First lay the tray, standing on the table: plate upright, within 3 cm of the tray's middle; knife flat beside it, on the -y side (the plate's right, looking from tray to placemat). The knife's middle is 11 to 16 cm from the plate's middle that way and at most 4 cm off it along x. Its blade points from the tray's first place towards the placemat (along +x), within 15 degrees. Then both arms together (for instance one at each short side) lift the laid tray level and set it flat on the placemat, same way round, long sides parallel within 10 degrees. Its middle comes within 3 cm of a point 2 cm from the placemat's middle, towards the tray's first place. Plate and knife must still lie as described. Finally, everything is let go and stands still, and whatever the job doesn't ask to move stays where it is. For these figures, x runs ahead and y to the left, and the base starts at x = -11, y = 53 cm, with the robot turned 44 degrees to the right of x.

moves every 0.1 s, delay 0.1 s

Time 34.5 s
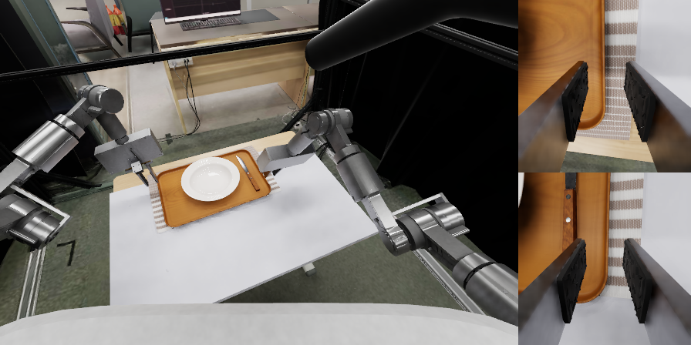C546 R508659401467589531589518541026e572616315 L405659391517598496408515463027e365600325 E500547

R523472485 L499474468
R521475487 L499478472
R515482491 L499484480
R509489495 L499490487
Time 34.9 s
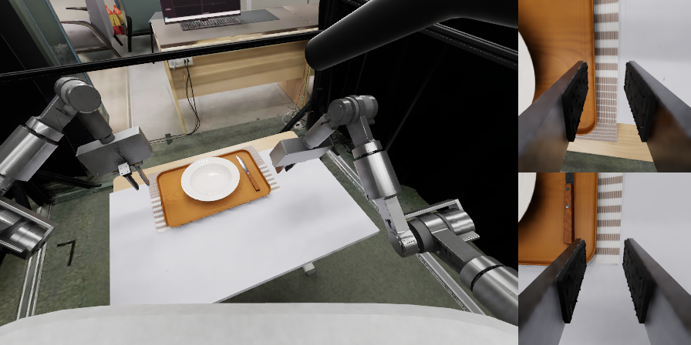C546 R517648396468589531589518541026e577618315 L405648379518598496408515463027e359603321 E500547

R505495498e497502498 L500495494
Re495502497
hold
hold
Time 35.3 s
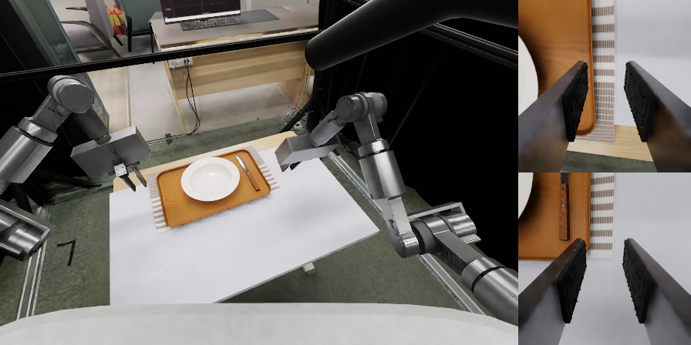C546 R520646395468590531590518540026e578618315 L405646376518598496408515463027e358603320 E500547

hold
hold
hold
hold
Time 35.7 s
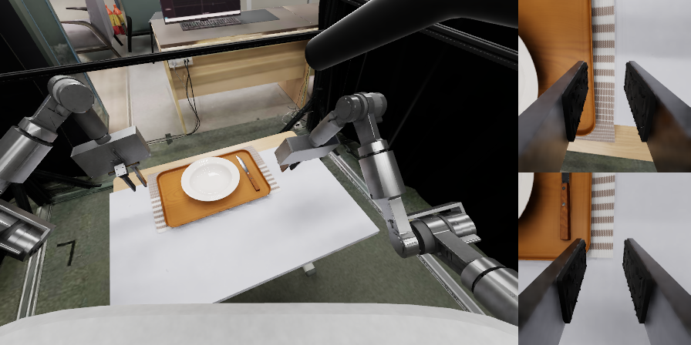C546 R520646395468590531590518540026e578618315 L405646376518598496408515463027e358603320 E500547

hold
hold
hold
hold
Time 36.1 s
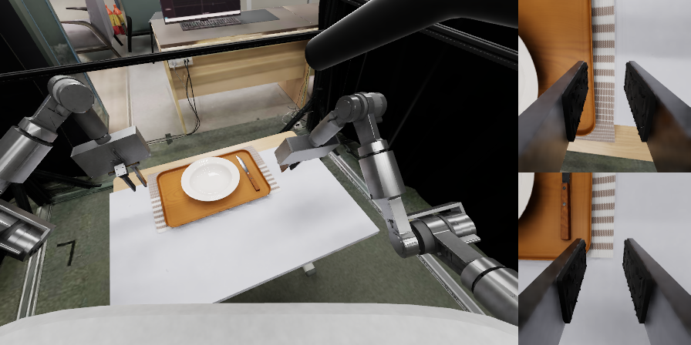C546 R520646395468590531590518540026e578618314 L405646376518598496408515463027e358603320 E500547

hold
hold
hold
hold
